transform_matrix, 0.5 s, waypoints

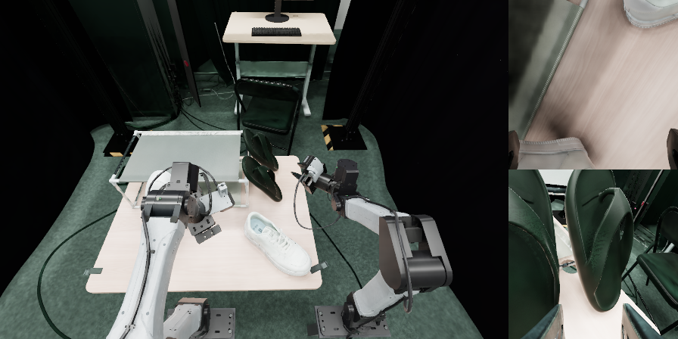R 448 -101 189, 68 70 -23, 73 -60 34, 39. L 250 204 230, 38 -10 -92, -83 -47 -29, 98. Camera -52 65 816, 63 -1 -78, -2 -100 0
right matrix: -0.101 0.726 0.681 0.448 0.396 -0.599 0.697 -0.101 0.913 0.340 -0.227 0.189; gripper: 0.039
left matrix: 0.403 -0.831 0.384 0.250 -0.876 -0.472 -0.102 0.204 0.266 -0.295 -0.918 0.230; gripper: 0.098

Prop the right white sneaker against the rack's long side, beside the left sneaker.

right matrix: -0.071 0.652 0.755 0.457 0.380 -0.682 0.625 -0.117 0.922 0.331 -0.200 0.232
left matrix: 0.065 -0.962 0.264 0.253 -0.996 -0.078 -0.038 0.144 0.058 -0.261 -0.964 0.230
